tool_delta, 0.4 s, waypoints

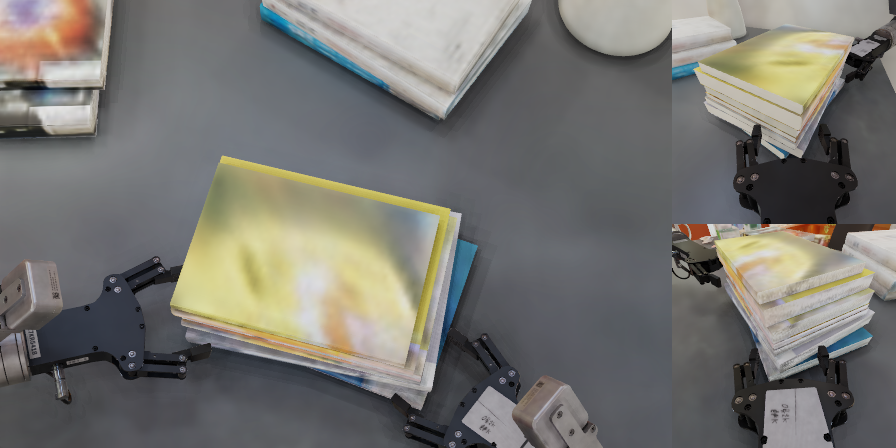R 88 760 152, -72 26 65, 67 -1 74, 70. L -135 742 204, 93 23 28, 30 -4 -95, 69. Camera 801, 0 93 36, 100 0 0

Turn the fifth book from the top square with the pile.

R515496503498513501500 L499501495495508504499
